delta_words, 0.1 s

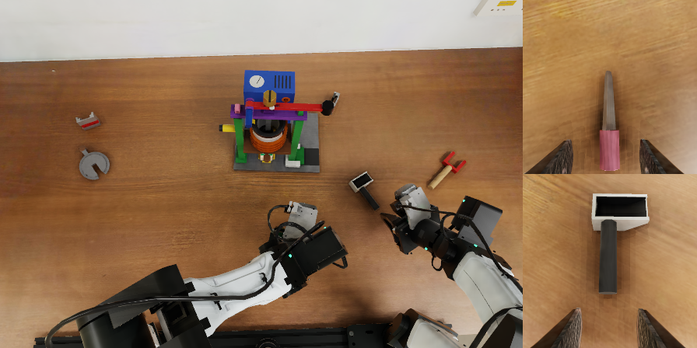R 298 738 201, -37 71 60, 85 0 52, 34. L 77 761 151, 11 87 49, 97 0 -23, 45. Camera 787, 1 93 37, 100 -1 0

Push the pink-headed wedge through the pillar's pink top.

R right 0 tipaway 0 open 1 L right 2 down 8 away 2 tipnear 1 open 1
